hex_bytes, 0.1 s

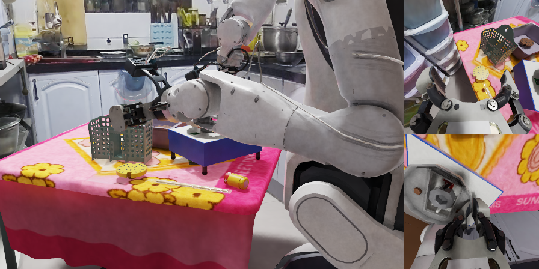R 55 251 1145, -18 98 9, 40 -1 92, 3. L -170 202 872, -73 29 62, 65 0 76, 126. Camera 395, 0 28 96, 100 0 0

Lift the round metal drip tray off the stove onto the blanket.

824840771800800800FFF800800800800800800000
